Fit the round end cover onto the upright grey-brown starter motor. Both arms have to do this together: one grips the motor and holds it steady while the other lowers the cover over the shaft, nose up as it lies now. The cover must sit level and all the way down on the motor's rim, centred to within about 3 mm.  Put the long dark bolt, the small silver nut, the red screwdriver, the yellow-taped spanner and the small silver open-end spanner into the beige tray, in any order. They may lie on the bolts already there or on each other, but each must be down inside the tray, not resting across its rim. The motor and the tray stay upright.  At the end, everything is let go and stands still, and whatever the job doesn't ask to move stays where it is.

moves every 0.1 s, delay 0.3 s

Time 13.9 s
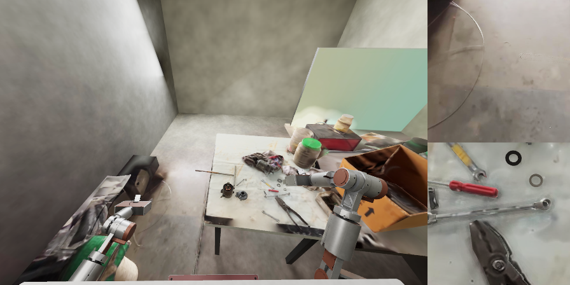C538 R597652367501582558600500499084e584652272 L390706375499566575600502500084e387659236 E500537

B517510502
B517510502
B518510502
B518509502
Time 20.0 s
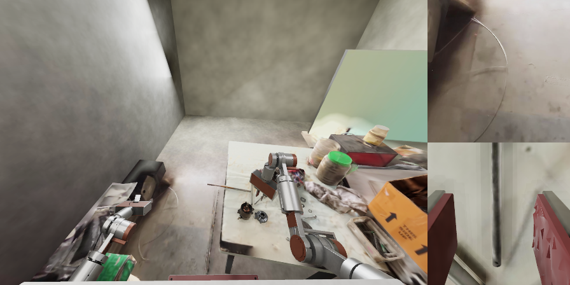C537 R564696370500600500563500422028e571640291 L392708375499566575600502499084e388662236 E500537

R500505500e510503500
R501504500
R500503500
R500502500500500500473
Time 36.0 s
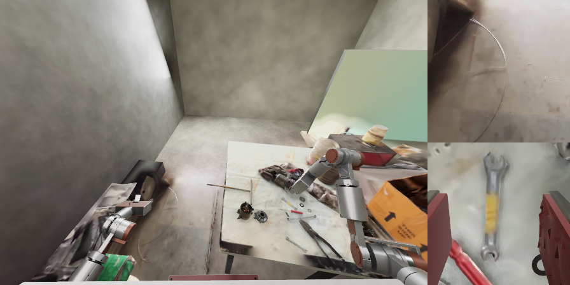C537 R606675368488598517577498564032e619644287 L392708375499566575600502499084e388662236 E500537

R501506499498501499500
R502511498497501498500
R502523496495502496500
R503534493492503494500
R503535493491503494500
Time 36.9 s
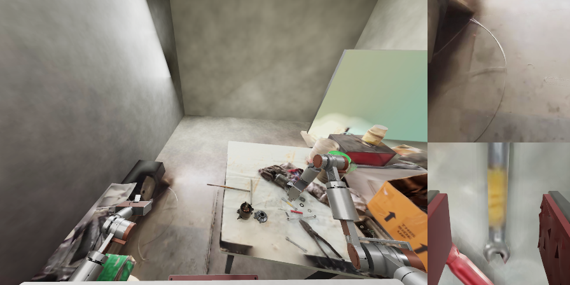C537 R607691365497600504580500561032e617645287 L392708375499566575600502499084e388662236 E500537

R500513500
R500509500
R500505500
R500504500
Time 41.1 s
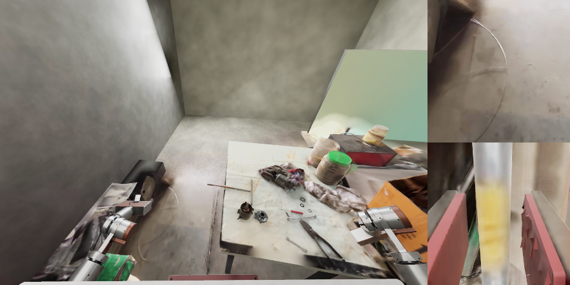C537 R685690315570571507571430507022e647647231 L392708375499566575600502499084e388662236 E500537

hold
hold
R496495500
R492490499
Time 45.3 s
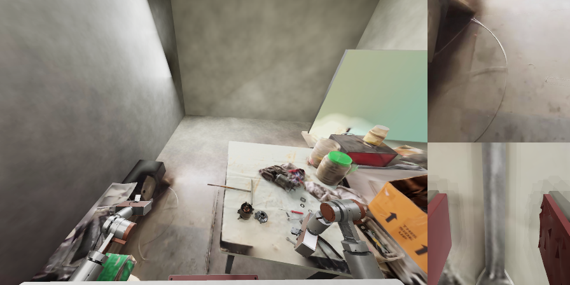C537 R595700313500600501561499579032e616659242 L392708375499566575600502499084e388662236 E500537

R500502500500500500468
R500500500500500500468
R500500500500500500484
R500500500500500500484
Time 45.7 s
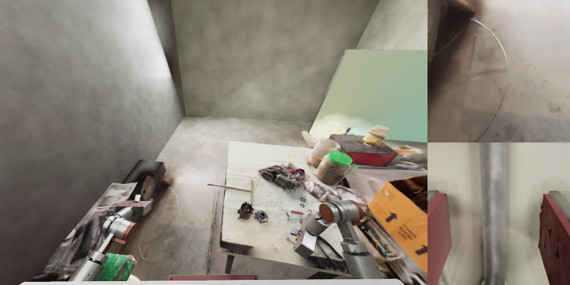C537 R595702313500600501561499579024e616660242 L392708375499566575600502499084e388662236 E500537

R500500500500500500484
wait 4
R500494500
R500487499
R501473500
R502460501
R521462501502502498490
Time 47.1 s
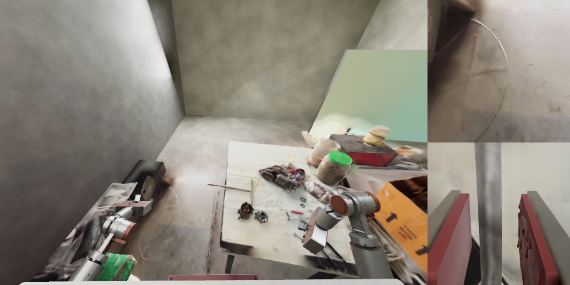C537 R601686312502600502563497578017e620658248 L392708375499566575600502499084e388662236 E500537

R561497500507515487490e530490479
R561497500507516485490e527490479
R561497500508517484490
R560497499509519483490
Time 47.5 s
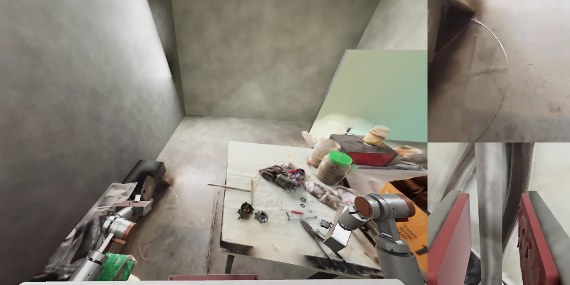C537 R623682313515599508572484567017e631655245 L392708375499566575600502499084e388662236 E500537

R560496499510520482490
R557496500510520481490
R554497499509519482490
R543502499507515486490
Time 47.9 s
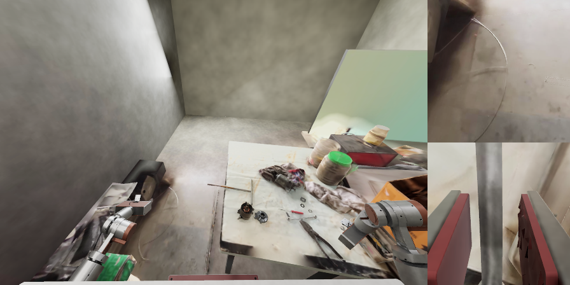C537 R649680314541590513580458542017e639651237 L392708375499566575600502499084e388662236 E500537

R534507500505511490490
R526515501502505495490
R521522502
R516520501
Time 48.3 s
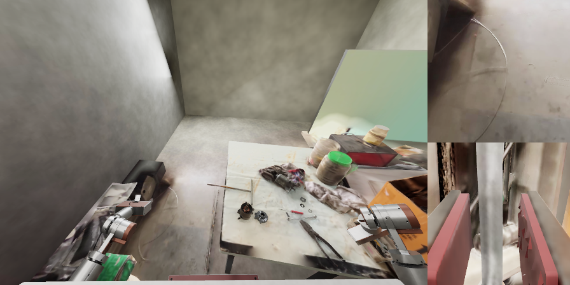C537 R674680314567574509573432509017e641651233 L392708375499566575600502499084e388662236 E500537

R512515501
R508510500
R506508500
R503504500500500500514
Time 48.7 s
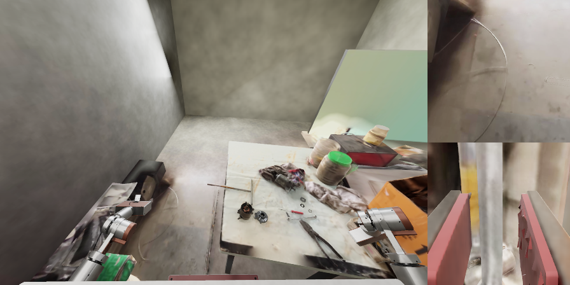C537 R682688315569572507571430507017e641650230 L392708375499566575600502499084e388662236 E500537

R501500500500500500507
hold
hold
hold
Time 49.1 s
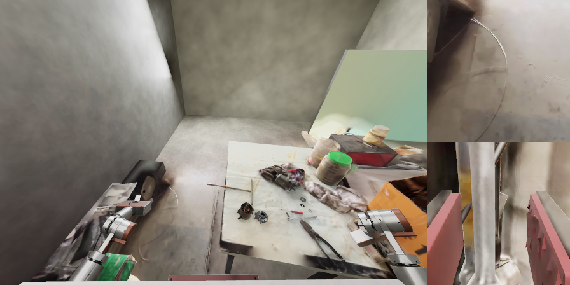C537 R684691314569572507571430508025e642650229 L392708375499566575600502499084e388662236 E500537

hold
R496495500
R492490499
R482478499
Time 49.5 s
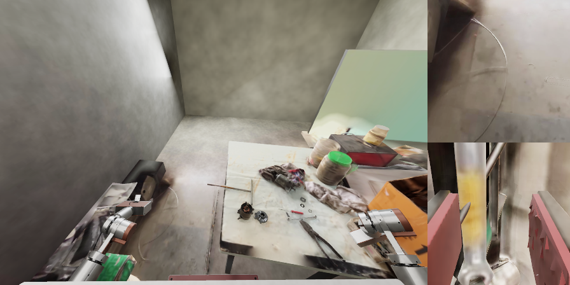C537 R685691314569572507571430508024e642650230 L392708375499566575600502499084e388662236 E500537

R474468499
R462472510500499501500
R452480521500497502500
R448485529499493504500
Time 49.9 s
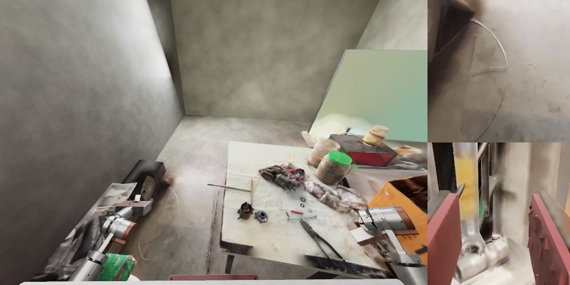C537 R680683314570572507571430507024e641650232 L392708375499566575600502499084e388662236 E500537

R448489531497489506500
R448490531496484509500
R447490531495481512500
R449490530493478514500
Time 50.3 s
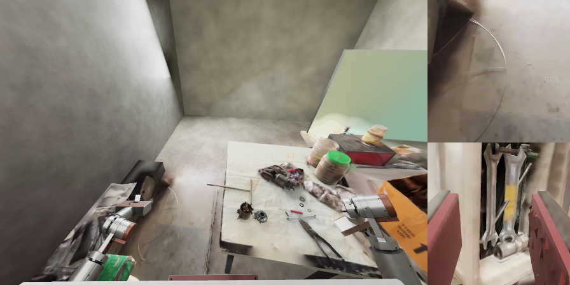C537 R659675323566575510573434515024e634653246 L392708375499566575600502499084e388662236 E500537

R452490529493475515500
R457491526493475515500
R460492522493475515500
R463493520493475515500
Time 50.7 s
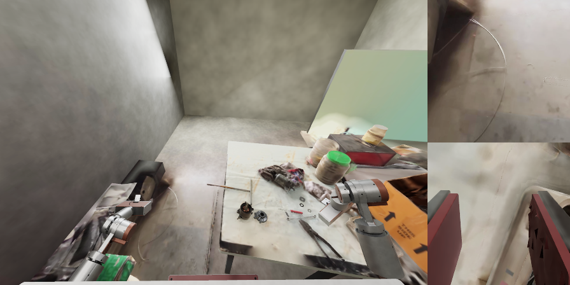C537 R637671335545587521575451545024e629653260 L392708375499566575600502499084e388662236 E500537

R466493519493476515500
R468493518492475515500
R470493517492475515500
R474494515493477515500
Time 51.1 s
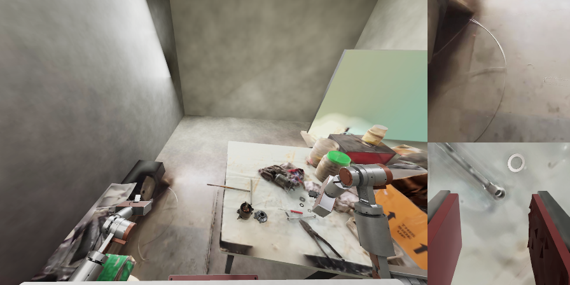C537 R620669345516596522559473576024e627650272 L392708375499566575600502499084e388662236 E500537

R476496513494478514500
R484506509496486509500
R491516505498493504500
R496516502499496502500
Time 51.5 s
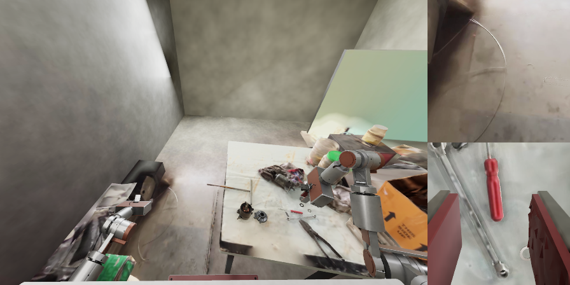C537 R607667351487599510530494595024e626645282 L392708375499566575600502499084e388662236 E500537

R499512500
R500506500
hold
hold
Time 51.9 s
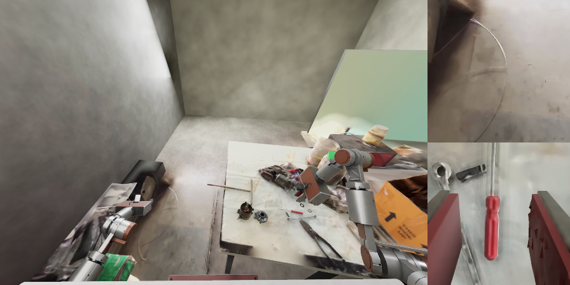C537 R604671354480598506520498598024e625644284 L392708375499566575600502499084e388662236 E500537

hold
R502506499499501498500
R504512499499501496500
R508525497499501493500
R511535496498501491500
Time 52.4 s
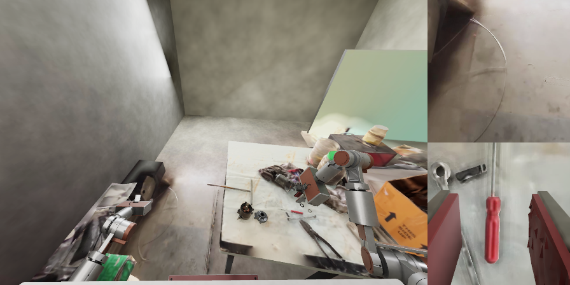C537 R604673354480598505519499598024e625645283 L392708375499566575600502499084e388662236 E500537

R512538495497501490500
R513537496497501489500
R509530497498501493500
R504524498499501497500
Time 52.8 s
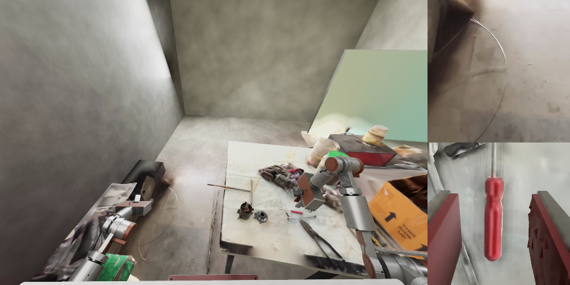C537 R607684353491600503520499598024e625647280 L392708375499566575600502499084e388662236 E500537

R501519499
R500515499
R500509500
R500505500
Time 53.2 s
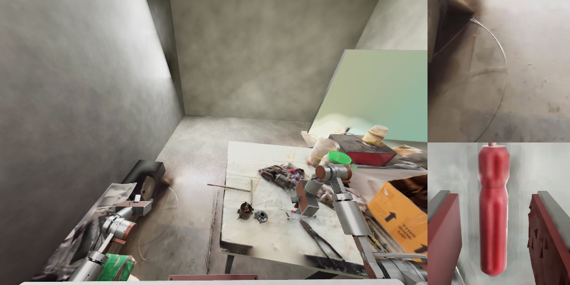C537 R611697352500600501522499598024e625649277 L392708375499566575600502499084e388662236 E500537

R500504500
R500504499
R501502499500500500476
R500501500500500500476
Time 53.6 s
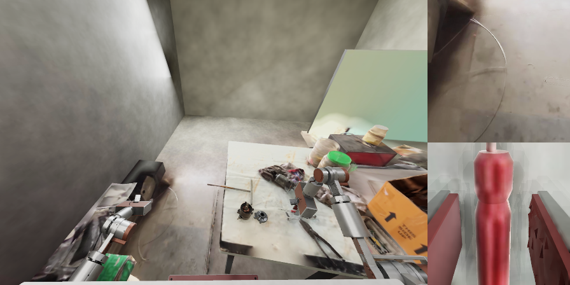C537 R611700352500600501522499598024e624649275 L392708375499566575600502499084e388662236 E500537

R500500500500500500488
R501500500500500500488
R500500500500500500488
hold
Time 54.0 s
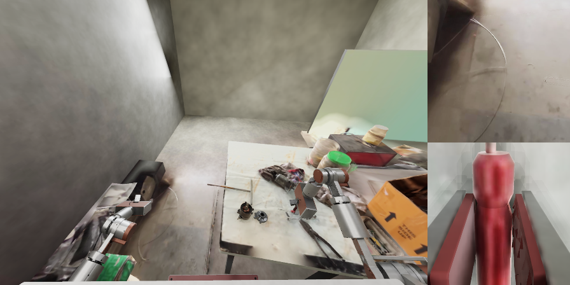C537 R611701351500600501522499598013e624650275 L392708375499566575600502499084e388662236 E500537

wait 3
R500494500
R500488500
R501475500
R501462500
R516463491502503498490
R531467481503506497490
R542482473505512494490
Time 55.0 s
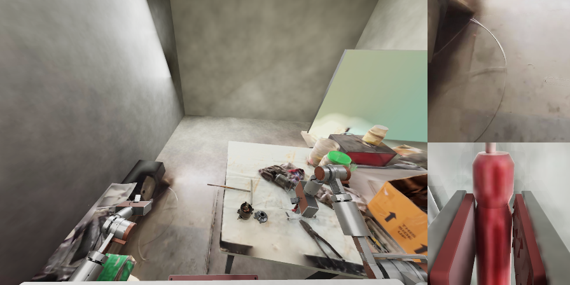C537 R610694350500600500521500598013e625649276 L392708375499566575600502499084e388662236 E500537

R548494470507516491490
R549498468508519490490
R549498468510522489490
R547499468511523487490
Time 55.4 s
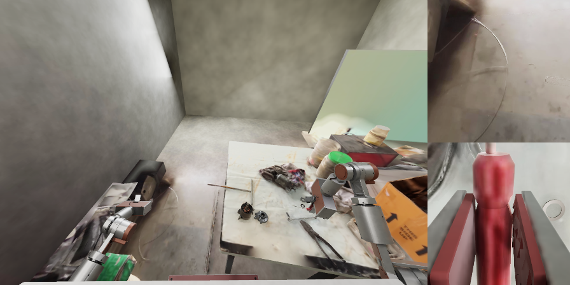C537 R624682342507600506534492594013e633648270 L392708375499566575600502499084e388662236 E500537

R544498470511523487490
R540498472510523488490
R539498474510524488490
R537498475510524487490
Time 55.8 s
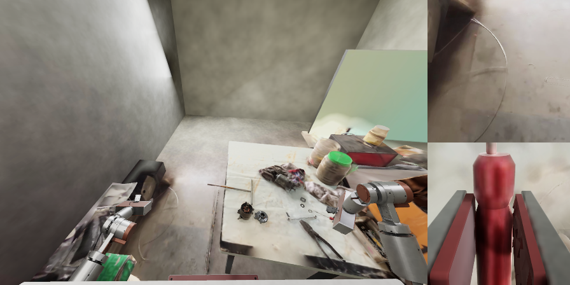C537 R645681329528595516560470574013e640650250 L392708375499566575600502499084e388662236 E500537

R535498476510523487490
R533498478510522488490
R531499479510522488490
R526503485508517491490
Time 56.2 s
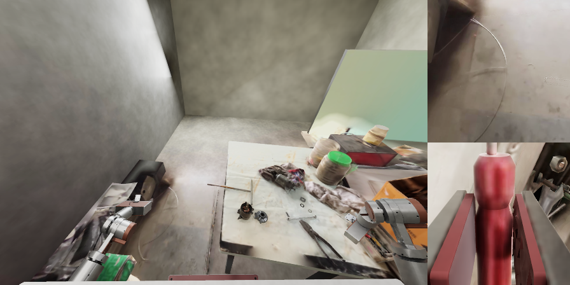C537 R662680319552584515574446541013e640651236 L392708375499566575600502499084e388662236 E500537

R521508490506513494490
R520515495503507497490
R519521499
R515518500
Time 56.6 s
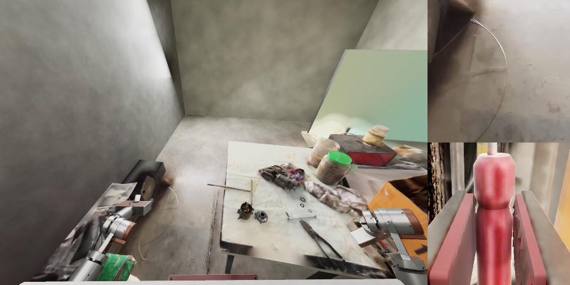C537 R675680311568573509572431510013e637652230 L392708375499566575600502499084e388662236 E500537

R512514500
R508510501
R506508501
R503504500500500500514
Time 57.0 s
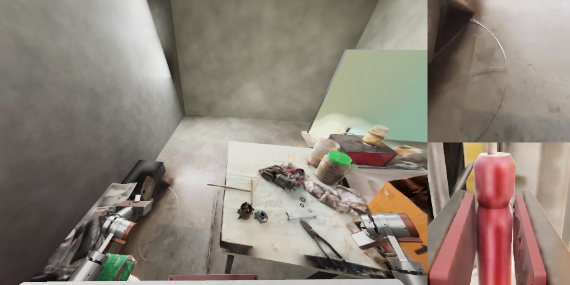C537 R682688311569572507571430507013e637652227 L392708375499566575600502499084e388662236 E500537

R500500500500500500507
hold
hold
hold
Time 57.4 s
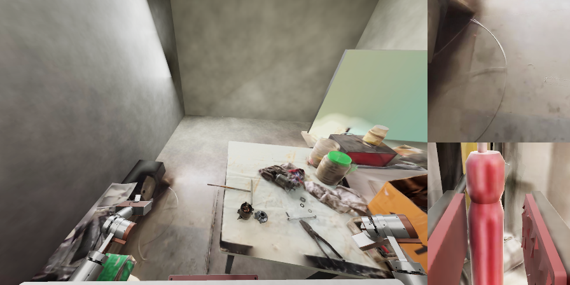C537 R684690311569572507571430507020e637652226 L392708375499566575600502499084e388662236 E500537

hold
R496495499 L506498497501502499500
R492489499 L512495494502505499500
R482478499 L525490488503510497500
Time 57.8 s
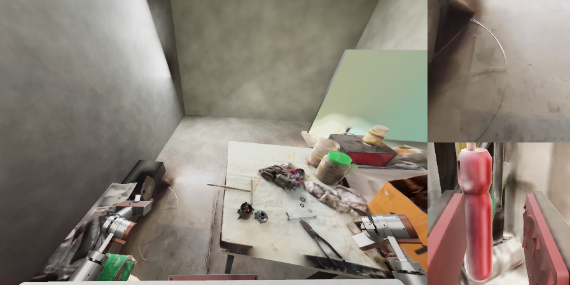C537 R684691311569572507571430507020e637652226 L392708375499566575600502499084e387662236 E500537

R472468499 L535486482505514496500
R458476507500499500500 L543483477506517495500
R446487515500498501500 L549481474506519494500
R442493519500495503500 L550480474507519494500
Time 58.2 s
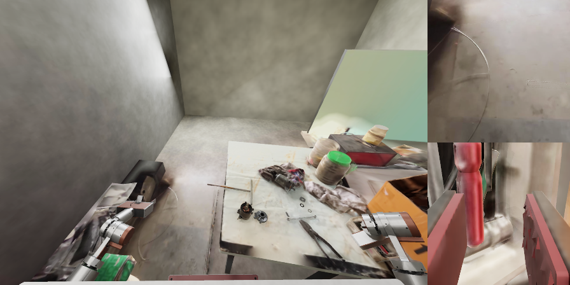C537 R679683310570572507571430507020e636652228 L400704372510563577599499488084e382661232 E500537

R442496520499493504500 L550480473507520494500
R441497520498490506520 L551480473507520495500
R440497521498488508520 L550479474507520495500
R441497520498486510506 L551479474507520494500
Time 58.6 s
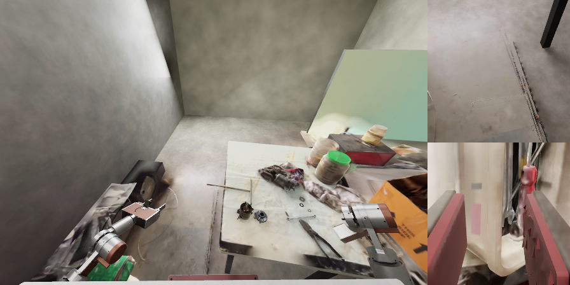C537 R656678316567573510573432511020e627656238 L422695362537552577592493460084e367657226 E500537

R441497520496485511500 L550479474507520494500
R441498520495482512500 L550479474507520494500
R441497520496479514500 L550479474507520494500
R442497519497476516500 L549479475507519494500
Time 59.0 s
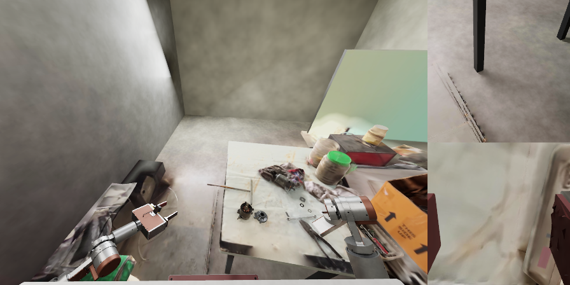C537 R630676324554582519577443528040e617659248 L445686350563540566574492434084e351650232 E500537

R443497519499474518500 L550478476507519494500
R446498517498474518500 L553482481508521494500
R450498515497474517500 L556485486509522494500
R454497514496475517500 L557491497505512497500
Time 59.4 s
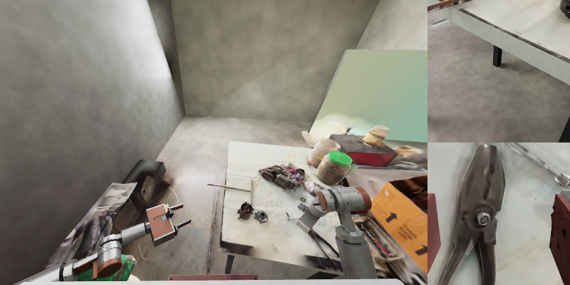C537 R605676332526593527572462558040e610659257 L468676338584526547550494414084e342643251 E500537

R456497514496475517500 L560498503504503501500
R458497513496475517500 L557504509
R460497512496475517500 L553508513
R464497511496476516500 L543507512
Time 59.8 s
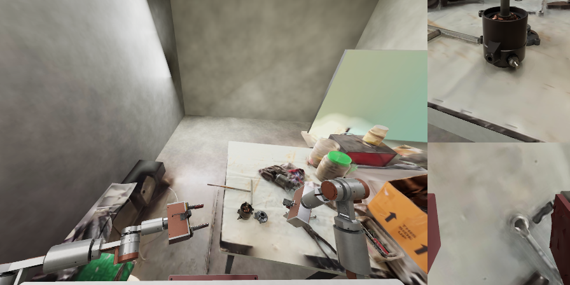C537 R583675339490596525550483585040e606657263 L492672335594517529529500404084e349640275 E500537

R468498510497477515500 L534505510
R478508507498485510500 L522503506
R488518504498493505500 L513501503
R495516502499497502500 L506500502
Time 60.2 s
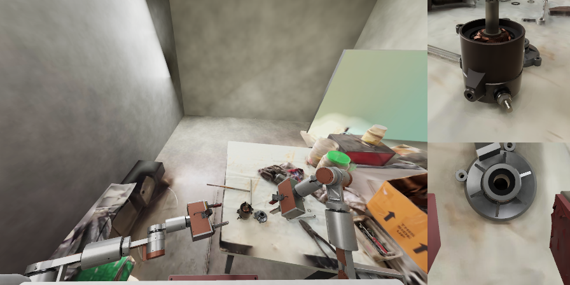C537 R566674344459591509516497599040e604655272 L512676339594518529530499405084e368648278 E500537

R499512500 L502500501
R500506499
hold
hold
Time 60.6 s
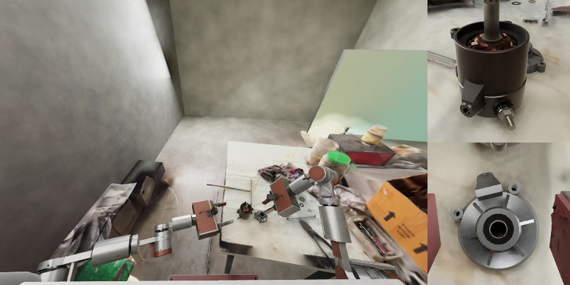C537 R562680346452588503506500600040e603654274 L517677340594518529530500404084e373649280 E500537

hold
R500506501
R499511501
R499520500
R499527500
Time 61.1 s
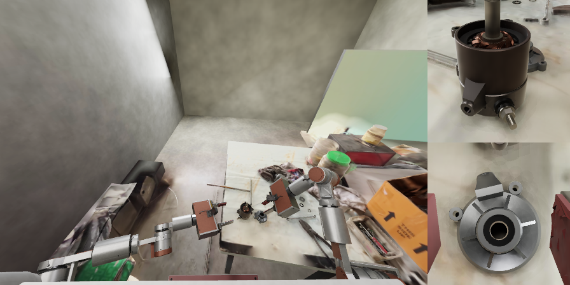C537 R561681346452588503506499600040e603654273 L517677340594518529530500404084e373649280 E500537

R500524500
R500518500
R500514500
R500511500
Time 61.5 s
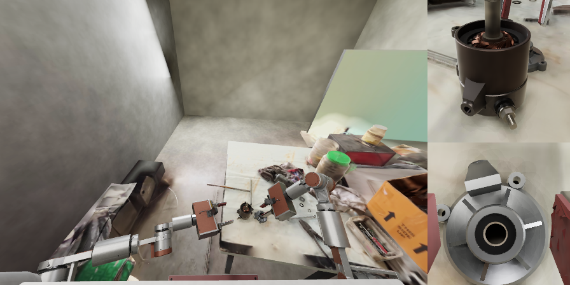C537 R561690346452587503506499600040e603655270 L517677340594518529530500404084e373649280 E500537

R500509500
R500507500
R500504500500500500460
R500501500501500500460
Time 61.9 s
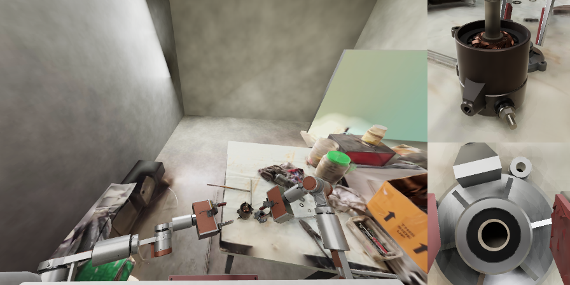C537 R561695346452587503506499600040e603656268 L517677340594518529530500404084e373649280 E500537

R500500500501500500471
R500501499500500500471
R500500500500500500471
hold
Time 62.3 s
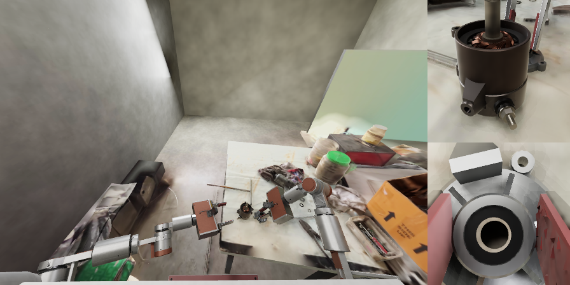C537 R561697346452587504506499600030e603656267 L517677340594518529530500404084e374649280 E500537

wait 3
R505496499 L504503501501500499500
R510492499 L508506503501500498500
R506474500499502500490 L517514506501501497500
R502457501499505500490 L524520509501501496500
R500446501501506501490 L526519509501500495500
R500440501501506501490 L526517508501500495500e542509493
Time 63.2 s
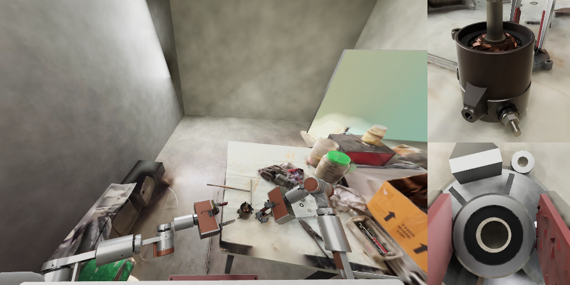C537 R563694346452588504507500600030e604656268 L520679341594516529529500404084e378650280 E500537

R498438502500506500490 L521512507e535506493
R496438502500506500490 L518506504501500499500
R483452504501514500490 L515504504
R469467505501522500490 L516501505
